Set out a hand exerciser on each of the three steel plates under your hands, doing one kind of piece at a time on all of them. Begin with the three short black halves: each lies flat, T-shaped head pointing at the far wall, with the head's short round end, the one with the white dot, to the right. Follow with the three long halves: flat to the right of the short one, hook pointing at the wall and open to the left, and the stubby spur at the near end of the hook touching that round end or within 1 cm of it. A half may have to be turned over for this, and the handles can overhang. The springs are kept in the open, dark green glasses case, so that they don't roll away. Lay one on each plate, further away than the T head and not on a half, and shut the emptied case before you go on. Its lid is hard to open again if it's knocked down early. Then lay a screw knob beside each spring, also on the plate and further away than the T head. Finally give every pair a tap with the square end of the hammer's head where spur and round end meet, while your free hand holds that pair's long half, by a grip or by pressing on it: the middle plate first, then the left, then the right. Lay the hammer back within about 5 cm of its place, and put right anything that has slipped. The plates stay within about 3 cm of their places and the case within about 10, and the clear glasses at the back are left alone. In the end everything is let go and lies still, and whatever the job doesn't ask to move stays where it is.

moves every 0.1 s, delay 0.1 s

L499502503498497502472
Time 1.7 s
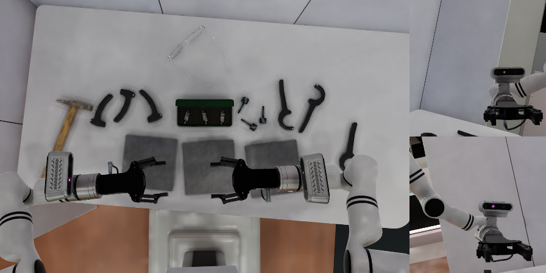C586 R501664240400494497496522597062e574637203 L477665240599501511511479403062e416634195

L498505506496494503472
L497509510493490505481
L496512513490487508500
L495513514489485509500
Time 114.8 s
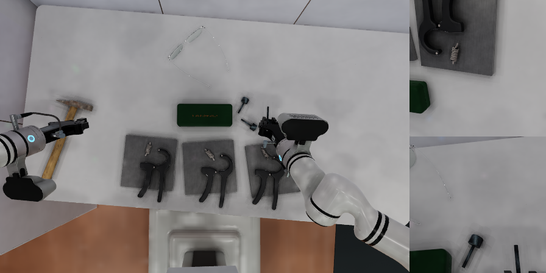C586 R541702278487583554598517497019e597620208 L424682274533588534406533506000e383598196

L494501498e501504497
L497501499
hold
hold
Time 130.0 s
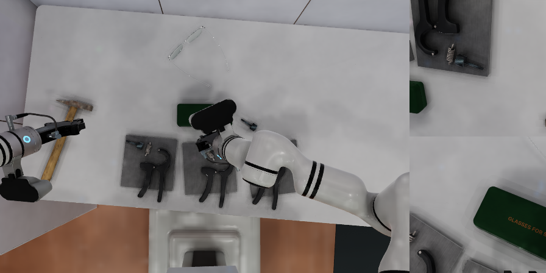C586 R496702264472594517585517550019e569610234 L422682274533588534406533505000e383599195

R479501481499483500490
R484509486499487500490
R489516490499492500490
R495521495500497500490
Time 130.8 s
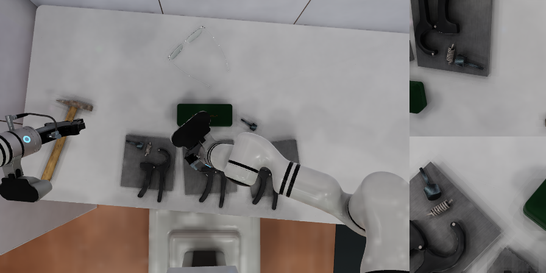C586 R489711258469595510574517565019e562614233 L422682274533588534406533505000e383599195

R500502500500500500513
R501501500500500500511
hold
hold
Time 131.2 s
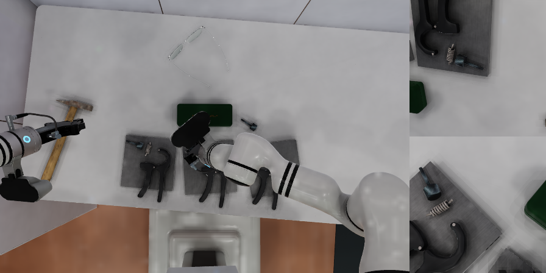C586 R489711258469595510574517565030e562614233 L422682274533588534406533505000e383599195

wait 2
R500495501
R500489501
R501477500
R503468500
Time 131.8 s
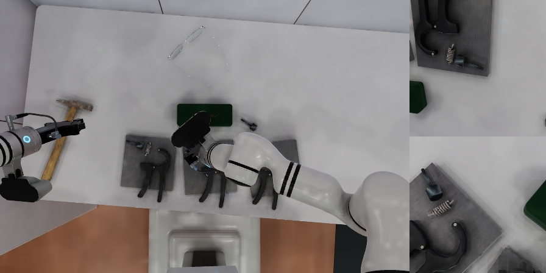C586 R489708258469595510574517565030e563613234 L422682274533588534406533505000e383599195

R504471502
R506478502
R504488500
R501496501
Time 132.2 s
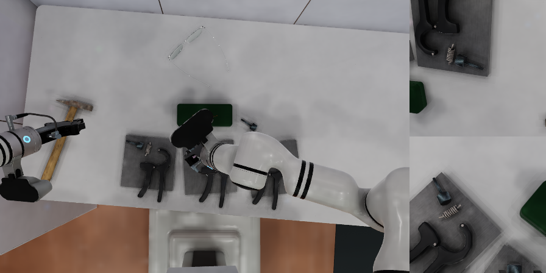C586 R490699258469595510574517565030e566608236 L422682274533588534406533505000e383599195

hold
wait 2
R505499502500499499505 L495502498502502501540
R510500503500498498505 L491504496503502502540
R521501507501497497500 L483508492506503504534
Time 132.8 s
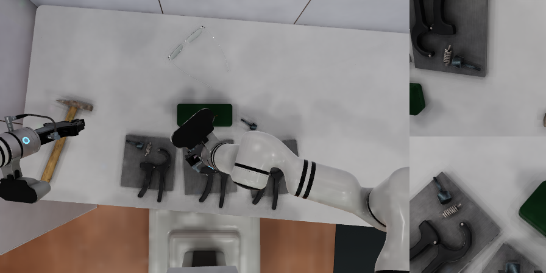C586 R492698258470595509573516566034e567607236 L420683273532588535405532507028e382599192

R528501509501496496500 L478510490508505506514
R533502510500496496500 L473514487508504506500
R532502509500495496500 L474513488509504506500
R533502510501496496500 L475513488509504506500
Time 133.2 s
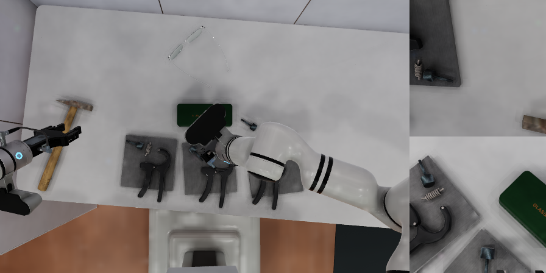C586 R502698261474596508569513571035e572605236 L412687270528586542404523518042e381601184

R532502509501496496500 L475513488509504506500
R532502509500496496500 L475512488509503505500
R532502509500496496500 L474513487509503505500
R533502510501496495500 L474513488509503505500
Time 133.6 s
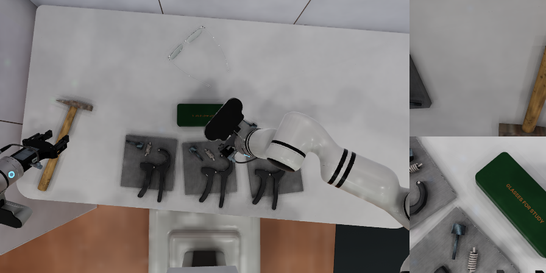C586 R515699265479597508563508577035e578602235 L401693264524581553405509529042e383605172

R532502509501496496500 L475513488509503505500
R532502509500496496500 L482509491507502503500
R530502508500497496500 L488506494504500501500
R520501505501498497500 L494503498
